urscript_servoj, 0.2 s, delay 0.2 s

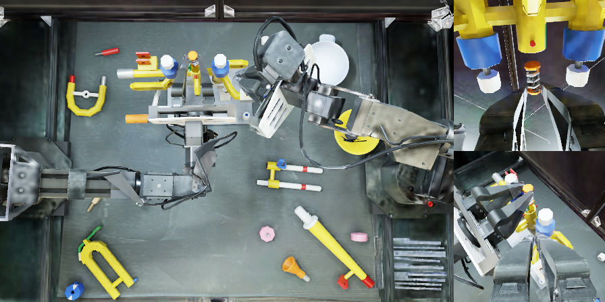R joints -18 -14 19 -22 30 32, 170 -36 308, 41 73 -55, 84 -53 -7, 0. L joints -2 21 6 89 93 63, 204 44 291, 100 3 1, -3 100 -1, 15. Camera 1 -5 857, 8 -2 -100, 0 -100 2
servoj([-0.3110, -0.2360, 0.3237, -0.3807, 0.5204, 0.5537]) # right
rq_move(255) # right
servoj([-0.0294, 0.3669, 0.0967, 1.5475, 1.6279, 1.1035]) # left
rq_move(193) # left

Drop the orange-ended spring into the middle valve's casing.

servoj([-0.3090, -0.2353, 0.3226, -0.3810, 0.5193, 0.5537]) # right
servoj([-0.0345, 0.3840, 0.0824, 1.5487, 1.6345, 1.1009]) # left
rq_move(255) # left
